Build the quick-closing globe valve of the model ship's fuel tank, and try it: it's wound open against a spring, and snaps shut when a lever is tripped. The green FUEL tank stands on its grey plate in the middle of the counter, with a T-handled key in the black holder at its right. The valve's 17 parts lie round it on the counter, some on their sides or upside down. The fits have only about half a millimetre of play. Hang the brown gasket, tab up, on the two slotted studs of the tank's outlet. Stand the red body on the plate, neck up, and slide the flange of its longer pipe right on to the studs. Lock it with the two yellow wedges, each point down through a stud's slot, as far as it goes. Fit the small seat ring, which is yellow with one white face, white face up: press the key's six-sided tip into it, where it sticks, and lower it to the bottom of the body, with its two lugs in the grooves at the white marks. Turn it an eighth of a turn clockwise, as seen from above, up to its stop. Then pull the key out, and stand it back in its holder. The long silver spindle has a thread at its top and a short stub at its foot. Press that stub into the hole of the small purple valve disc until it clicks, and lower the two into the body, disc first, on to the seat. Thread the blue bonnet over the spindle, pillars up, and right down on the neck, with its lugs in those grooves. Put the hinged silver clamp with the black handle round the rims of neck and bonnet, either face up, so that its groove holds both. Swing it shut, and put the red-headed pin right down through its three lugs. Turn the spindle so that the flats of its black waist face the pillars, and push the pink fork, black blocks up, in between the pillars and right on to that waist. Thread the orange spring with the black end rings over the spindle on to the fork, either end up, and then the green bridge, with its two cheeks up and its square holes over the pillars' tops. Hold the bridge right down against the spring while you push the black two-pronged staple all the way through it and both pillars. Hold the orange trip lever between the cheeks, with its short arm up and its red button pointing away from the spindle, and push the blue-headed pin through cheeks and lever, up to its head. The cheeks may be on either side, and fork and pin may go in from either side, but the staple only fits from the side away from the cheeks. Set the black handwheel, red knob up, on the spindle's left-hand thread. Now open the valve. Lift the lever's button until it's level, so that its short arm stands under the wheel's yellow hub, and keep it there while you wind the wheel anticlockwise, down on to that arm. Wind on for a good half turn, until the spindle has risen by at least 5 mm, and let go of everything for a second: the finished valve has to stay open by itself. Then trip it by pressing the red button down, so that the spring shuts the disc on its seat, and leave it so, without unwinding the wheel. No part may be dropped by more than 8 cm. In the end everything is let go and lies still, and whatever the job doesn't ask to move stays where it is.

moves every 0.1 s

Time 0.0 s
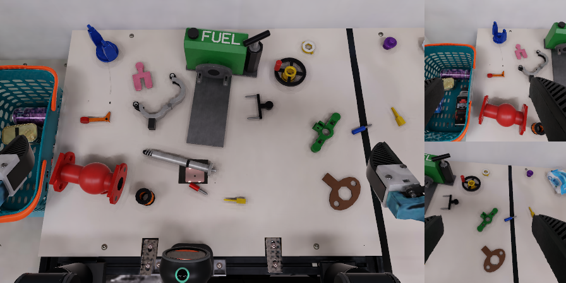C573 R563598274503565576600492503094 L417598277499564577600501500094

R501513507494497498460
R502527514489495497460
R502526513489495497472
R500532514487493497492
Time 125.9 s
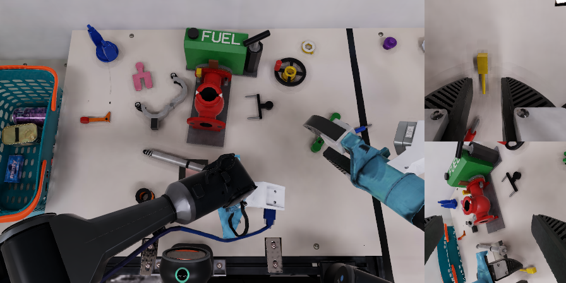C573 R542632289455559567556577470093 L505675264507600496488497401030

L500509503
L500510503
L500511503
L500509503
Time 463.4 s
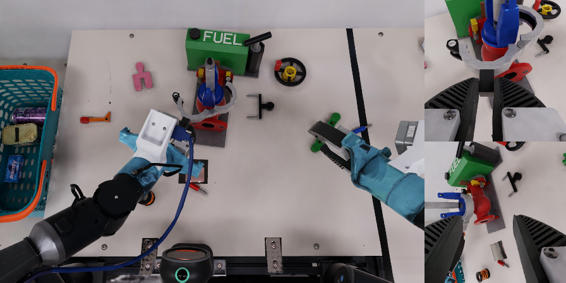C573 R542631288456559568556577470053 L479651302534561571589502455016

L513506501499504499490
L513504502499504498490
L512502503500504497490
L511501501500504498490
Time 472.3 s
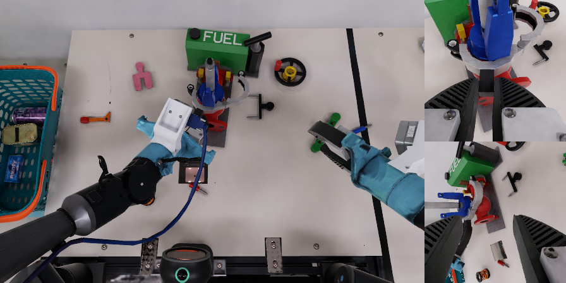C573 R542631288456559568556577470053 L485656309538560571588501452016

L506501505
L506500507
L506500506
L504501504
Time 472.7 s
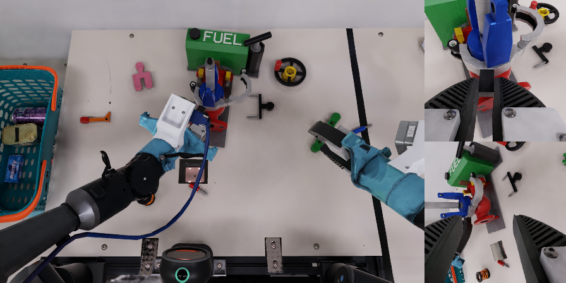C573 R542631288456559568556577470053 L487656311538560570587501451016

L503501502
L503501501
L503501501
L503501501
L502501500
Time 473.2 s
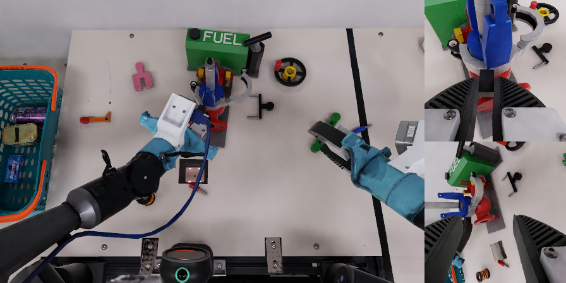C573 R542631288456559568556577470053 L487656311538560570587501451016

L502500500
L502500500
L502501500
L502500500
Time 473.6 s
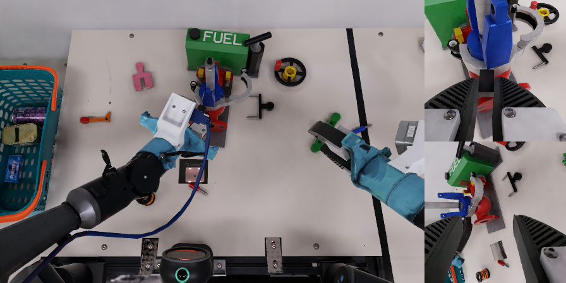C573 R542631288456559568556577470053 L487656311538560570588501452016

hold
hold
L502501500
R507509497499501493460 L502501500
R514518494497502485460
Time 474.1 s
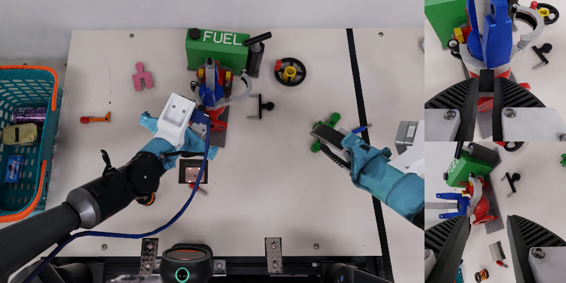C573 R543632288458561567559575469030 L487656311538560570588501452016

R522521493497503479461
R527519493499503476480
R530511497503503475500
R530505500505503476500
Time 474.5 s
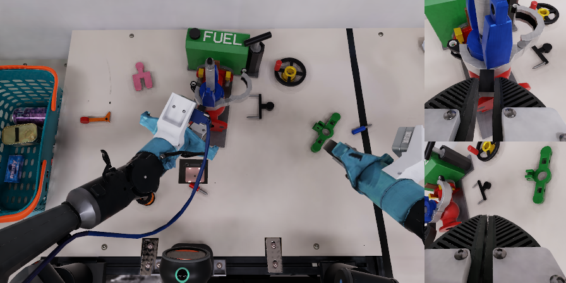C573 R550638286476571567575557467000 L487656311538560570588501452016

R528497504508502476500
R527491507510502477500
R524484510513501478500
R521479512515500479500
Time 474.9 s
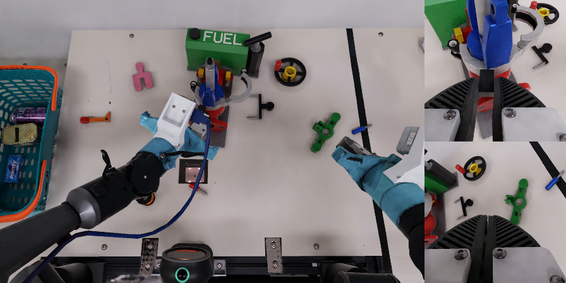C573 R557637288493568573587540471000 L487656311538560570588501452016

R517474515517498480500
R513470517518496481500
R508468520518495482500
R503467521518493483500
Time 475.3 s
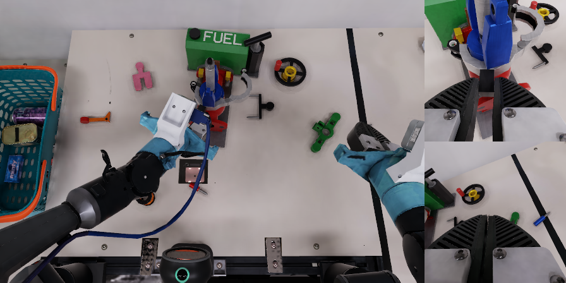C573 R561629293503555584595524481000 L487656311538560570588501452016

R498467524518492483500
R493468525518490483500
R483472526516487485500
R475479526514484485500
